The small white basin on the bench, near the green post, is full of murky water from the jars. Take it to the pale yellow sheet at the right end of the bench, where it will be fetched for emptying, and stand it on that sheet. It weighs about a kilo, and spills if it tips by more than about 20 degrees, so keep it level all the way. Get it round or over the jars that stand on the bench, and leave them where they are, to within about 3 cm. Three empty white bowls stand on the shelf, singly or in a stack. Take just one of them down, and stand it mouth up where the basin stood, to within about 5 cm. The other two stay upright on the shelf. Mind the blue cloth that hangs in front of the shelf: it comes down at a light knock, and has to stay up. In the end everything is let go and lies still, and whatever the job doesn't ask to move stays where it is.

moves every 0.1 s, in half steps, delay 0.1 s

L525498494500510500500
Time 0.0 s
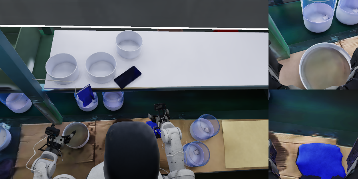C561 R562798371482560578598502520120e588788249 L421786339521523595598500478120e422762201

L551496487498522499500
L566494486498528499491
L566494484497528501491
L568494485497528501491
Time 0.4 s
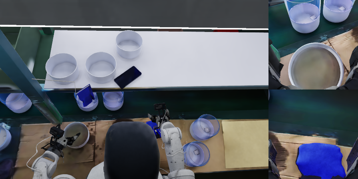C561 R562798371482560578598502520120e588788249 L431785336535524590593500464115e419760201

L568492485497528501495
L570490485497528501493
L570488487499528502495
L570488487500528500493
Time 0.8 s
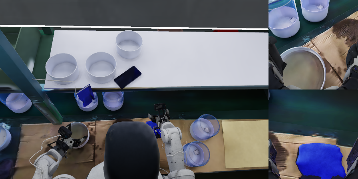C561 R562798370482560578598502520120e588788249 L445784333552526581584500446105e413758204

L569486489497528501495
L569484489497528501492
L568480491499526502494
R472502495498494499494 L568482493499526504492
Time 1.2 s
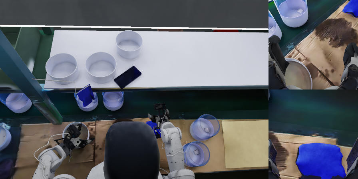C561 R562798370482560578598502520120e588788249 L458781331567528569572500430097e407758209

R446502491496486499494 L570478494499526504495e456496549
R430500487496482499490 L567474495499524504493e458494556
R430498489496484499493 L567474495499522504495
R428500489494484498490 L564470498499522504493
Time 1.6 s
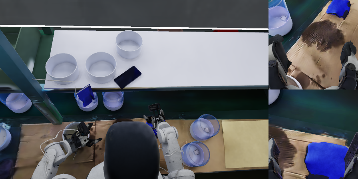C561 R552799368476563574596502529111e587789251 L472777329577531556559500419088e400758219

R428500489496482499493 L563466502498520506495
R428500489496482499490 L559462507497516508493
R429502487494484498493 L559458507498516506495
R432500490496484499490 L555452512500514506492
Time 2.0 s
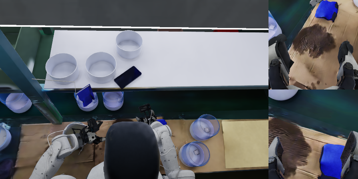C561 R538799366469566568592502540099e584789255 L484771330582536545548499412080e395759234

R435500491496486499494 L551446517499510508495
R454500493499490497500e501498523 L538456513500506506500
R458498494498490499493e503498522 L532452517501502504495
R456500494497488497493 L534446524497500508495
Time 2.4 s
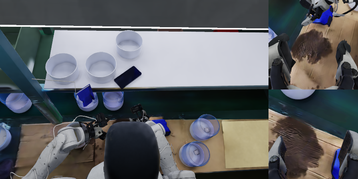C561 R526800364463568564588502548090e582790260 L493762333582541540544499410073e395761250

R454500493499490497500 L534440524499500508500
R452500492498490499493 L529438527500498506495
R448502491496488499494 L523436531499494508495
R452500492498490499500e496496526 L522438530499494508500
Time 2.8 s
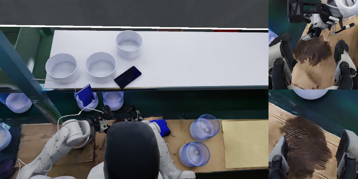C561 R517800362460570559584502555081e580789264 L499752338579547540546499411067e399762268

R452498492498490499493e498496527 L520436528500492506495
R452500492499488497494 L517434531497490508495
R454500493499490497500 L516438528497492508500e507436580
R452502492498490499493 L515436530498490506495e499422573
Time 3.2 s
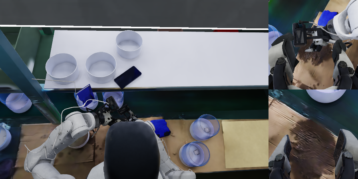C561 R507800360456571555580502561074e578789269 L502739344573553544552499415061e405756285

R449500494498490499493 L507436536499486510495
R452500492498490499500 L509440530497488508500
R452500492499490497494e490492530 L509438530498488506495
R450502492497490497494e491492535 L506436534496486507495e509406549
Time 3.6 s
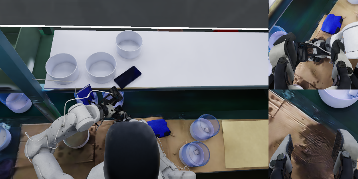C561 R497801358453572551575503566066e573788272 L504727350566558548560499420055e408742299

R456500494499490497500 L506436534496486507500e501398540
R454500493498492499493 L498438539497482509500
R450500492498490499494 L498440537495482509500
R452500492499490497500 L501440536496484507500
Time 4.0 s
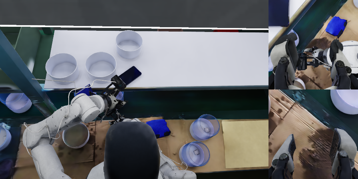C561 R488801357451574546571503570058e570787277 L504715357557563553569499427052e411725307

R449500494499492497494 L495442540496482507500e511404512
R446500493498490499494e481488532 L489442545493480508500e508394503
R454500493498492499500e488488530 L487450540496482507500
R451502496499492497500 L486456542494482506500
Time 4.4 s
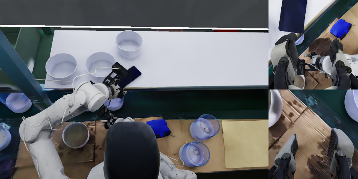C561 R478802355449575542566504575051e565785282 L503704365547568556577499437052e414707310

R435502491498490499500 L482460547491480508500
R427502491498488499500 L475460555491478508500
R427502491498488499500 L473466556491478508500
R429502491498490499500 L470476560489478509500e533428488
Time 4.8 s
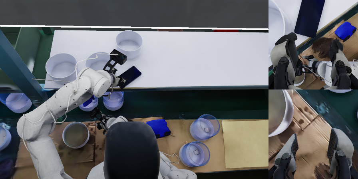C561 R465803353447576537561504579051e558782286 L500697374535574557585499448052e419693309

R429504493498492499500e463474530 L470482560489478509500e540434488
R457502496e485480527 L479488539494486504500
R466502501501496498500 L483498532495490503500
R460504501 L484506537495490503500
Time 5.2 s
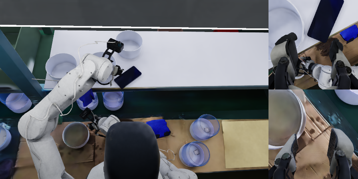C561 R454804352446577533557505582051e551778290 L495694384526579555591500458052e425682307

R457504496497496501500 L484508537494490504500e527474494
R473502498 L489504522495494503500e516470489
R480504502e498486520 L489504520499494502500
R479504506e498482525 L494510517
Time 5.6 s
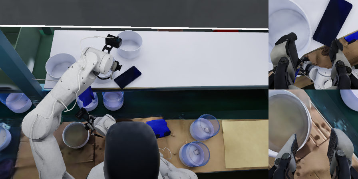C561 R447805352444577531556507583051e547776292 L492695389521582554593500463052e429679307

R484506510 L497516514497498501500
R485506506 L497514514e509484492
R485502501 L498512512e506478489
R485502501 L489506513501496503500
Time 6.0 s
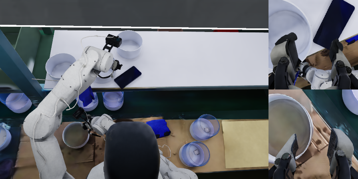C561 R444806353445577531556506583051e546773295 L493698392521582552593499464052e431678307

R484502503e499486516 L494506511
R486504504e502486520 L499508510499498502500
R496502507 L500508506e508486494
L499504504e505486491
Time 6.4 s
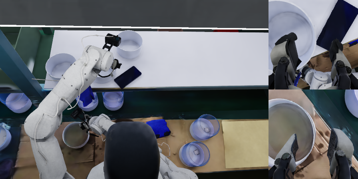C561 R441807353444577531555507583051e545771297 L492700394520583552594499465052e432677306

L494496504
hold
hold
hold
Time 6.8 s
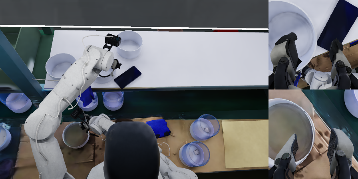C561 R441807353445577531556506583051e544771297 L492700394519583553594500466052e432675306

hold
R496520499 L501518503
R492540497 L503536505
R491556495 L500550506
R491556495 L502552507
R491556495 L502552507
